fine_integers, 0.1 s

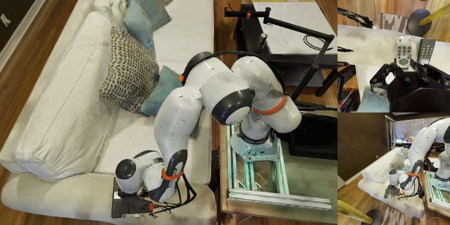R 474 287 388, 0 0 -100, 99 16 0, 47. Camera 303 558 1486, 6 -56 -83, -99 -11 0
47401,28697,38759,20413,23871,45,4696

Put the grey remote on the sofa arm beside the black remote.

47244,28828,38765,20360,23939,52,635
